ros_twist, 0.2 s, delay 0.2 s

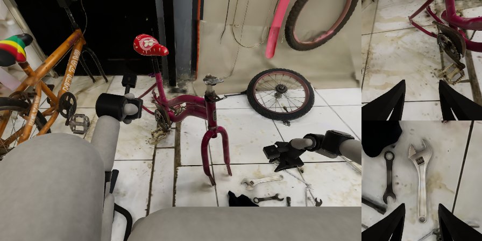R 432 -294 139, -5 31 -95, 99 17 0, 39. L 568 266 347, 74 10 -66, -3 -98 -19, 39. Base. Camera 65 62 798, 69 3 -73, 1 -100 -3

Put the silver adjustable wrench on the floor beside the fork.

right_twist: {linear: {x: 0.009, y: -0.009, z: -0.067}, angular: {x: -0.01, y: -0.02, z: 0.00}}
right_gripper: {position: 0.040}
left_twist: {linear: {x: 0.001, y: 0.007, z: -0.069}, angular: {x: 0.02, y: 0.02, z: 0.01}}
left_gripper: {position: 0.040}
cmd_vel: {linear: {x: 0.000, y: 0.000}, angular: {z: 0.00}}
